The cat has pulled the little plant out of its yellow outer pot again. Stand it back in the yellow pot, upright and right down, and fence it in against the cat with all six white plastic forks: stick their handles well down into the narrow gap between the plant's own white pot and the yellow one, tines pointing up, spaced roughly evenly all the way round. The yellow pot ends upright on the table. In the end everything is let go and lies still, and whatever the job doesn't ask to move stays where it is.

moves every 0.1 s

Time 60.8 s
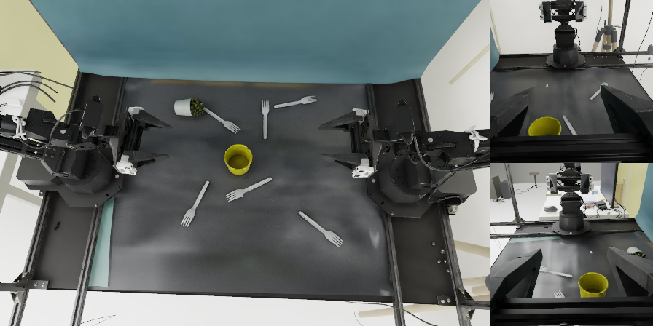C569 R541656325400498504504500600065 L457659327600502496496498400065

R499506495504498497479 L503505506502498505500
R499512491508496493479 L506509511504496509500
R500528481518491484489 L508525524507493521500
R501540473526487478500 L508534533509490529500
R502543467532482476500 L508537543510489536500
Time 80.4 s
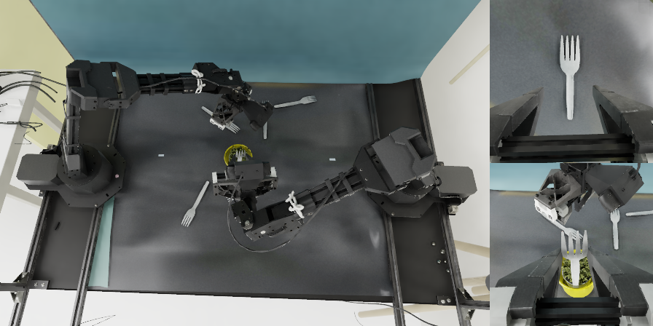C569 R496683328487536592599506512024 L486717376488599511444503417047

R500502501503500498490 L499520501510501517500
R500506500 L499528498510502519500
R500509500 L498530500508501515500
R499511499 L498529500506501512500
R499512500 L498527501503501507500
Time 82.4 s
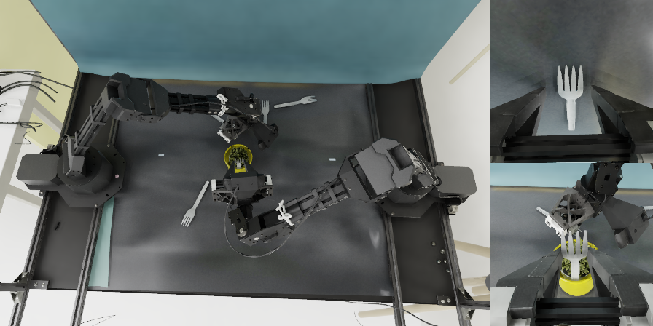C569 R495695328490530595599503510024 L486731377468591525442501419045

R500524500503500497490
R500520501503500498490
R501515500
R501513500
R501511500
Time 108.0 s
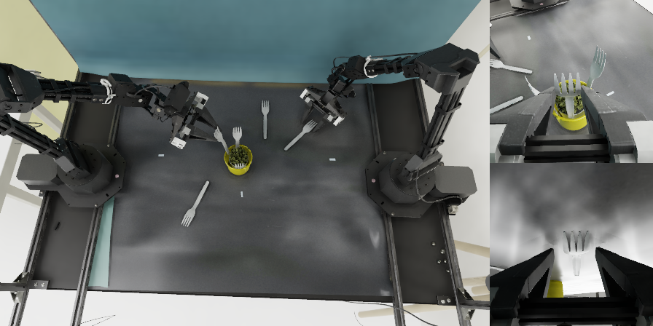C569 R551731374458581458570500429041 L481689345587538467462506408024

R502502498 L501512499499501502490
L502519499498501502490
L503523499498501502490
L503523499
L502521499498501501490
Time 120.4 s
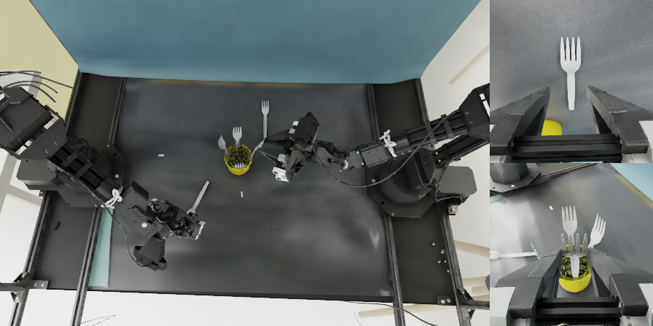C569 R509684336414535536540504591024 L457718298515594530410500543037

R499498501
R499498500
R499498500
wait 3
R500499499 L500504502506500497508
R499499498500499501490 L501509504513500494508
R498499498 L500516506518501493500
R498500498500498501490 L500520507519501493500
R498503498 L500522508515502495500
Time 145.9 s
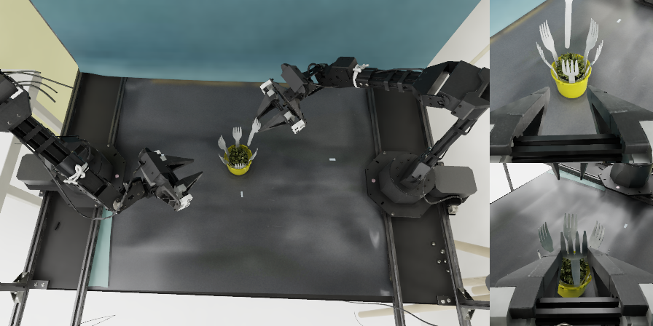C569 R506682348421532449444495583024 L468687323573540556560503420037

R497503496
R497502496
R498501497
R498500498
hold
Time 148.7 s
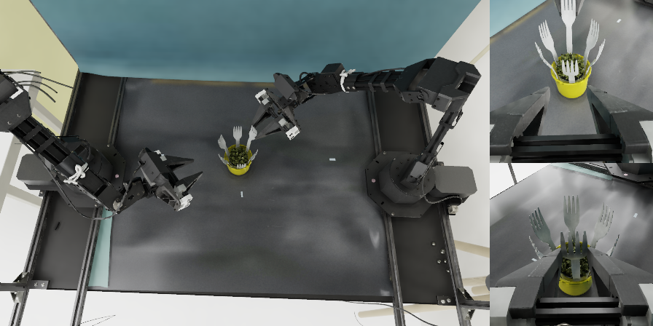C569 R504693348422532446443501582024 L468687323573540556560503420037

R498522501
R499520500497499500490
R499514501
R499510500
R500505500
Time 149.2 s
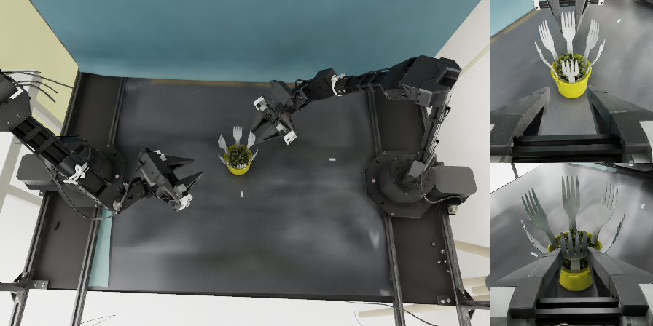C569 R503700347423531444442504581024 L468687323573540556560503420037

hold
hold
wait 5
R500500500500500500514
R500500500500500500514
R500500500500500500512
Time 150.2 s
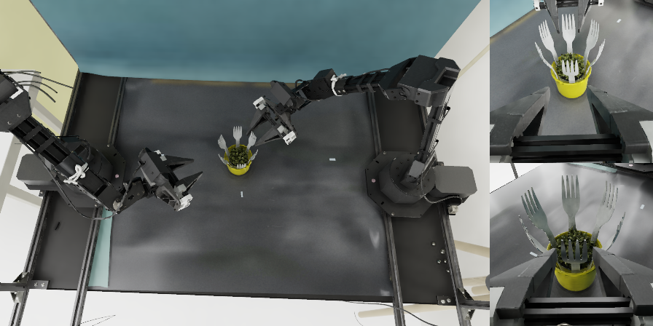C569 R503701347423530444442503581036 L468687323573540556560503420037

hold
hold
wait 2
R506498505
R512496509
R526490519
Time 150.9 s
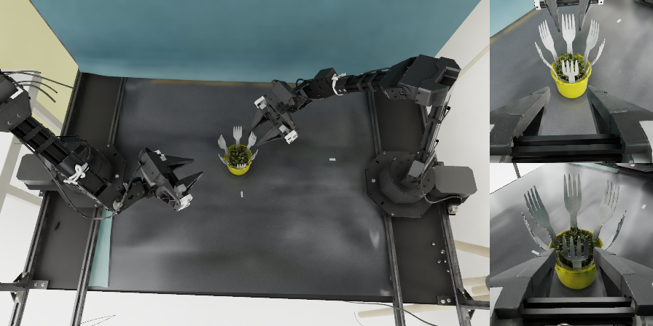C569 R505700348424530443441504581037 L468687323573540556560503420037

R537485528499500500500
R537474529
R532467525
R522469516501501500500
R515474511
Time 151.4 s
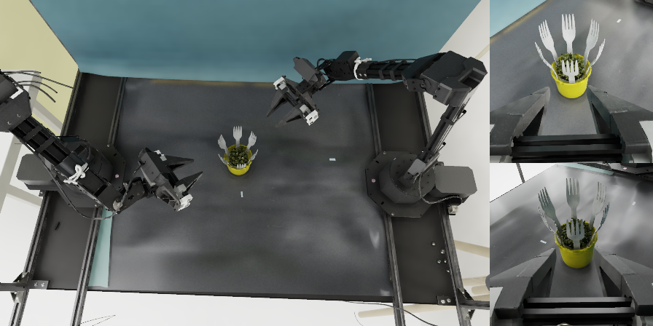C569 R518691358424529442441505581037 L468687323573540556560503420037

R508484507
R504491505
R501494505
R501494504
R501495505
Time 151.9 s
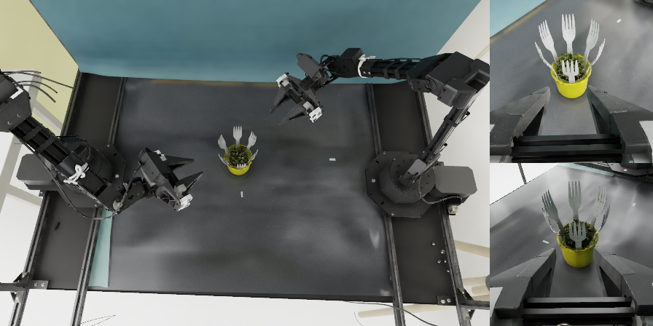C569 R519689358424529442441505581037 L468687323573540556560503420037

R501494505
R500496504
R500498502
hold
hold
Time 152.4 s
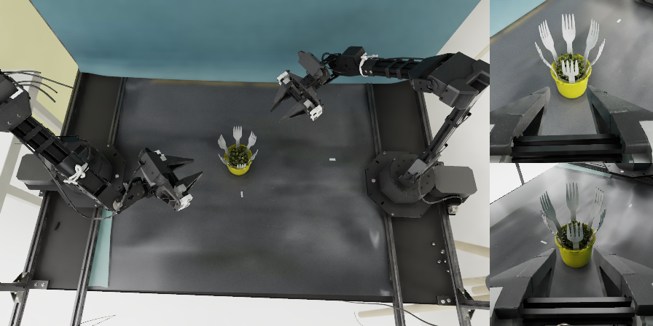C569 R519687359423529443442504581037 L468687323573540556560503420037

hold
hold
hold
hold
hold
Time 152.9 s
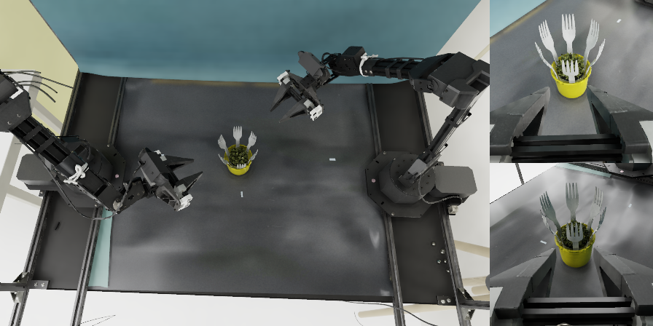C569 R519687359423530443442504581037 L468687323573540556560503420037

hold
hold
hold
hold
hold
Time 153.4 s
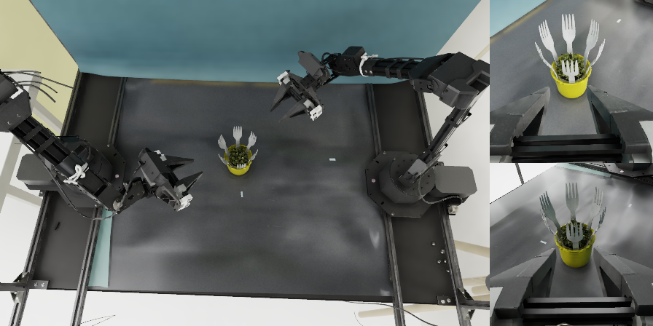C569 R519687359423530443442504581037 L468687323573540556560503420037

done
